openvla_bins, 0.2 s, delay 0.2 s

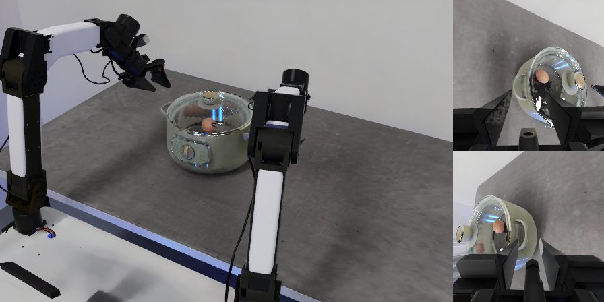R 104 -58 1365, -25 22 94, 71 70 2, 33. L -184 -176 1456, 58 49 66, 79 -11 -61, 55. Camera 842, 0 -84 -55

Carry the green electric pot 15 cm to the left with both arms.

128 128 128 128 128 128 95 123 131 135 121 128 124 161
